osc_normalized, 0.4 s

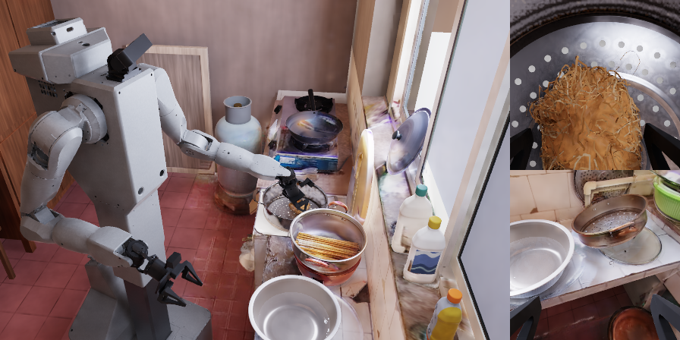R 451 -247 285, 93 1 -36, 2 -100 2, 89. L 471 592 31, 21 30 -93, 81 -59 0, 89. Base. Head 18 54. Camera 1036 -971 1358, -37 74 -56, 89 45 0

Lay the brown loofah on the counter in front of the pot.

[0.000, 0.000, 0.000, 0.000, 0.000, 0.000, -0.98, -0.004, 0.004, -0.058, 0.000, 0.006, 0.003, -0.11, 0.000, 0.000, 0.000, 0.000, 0.000]
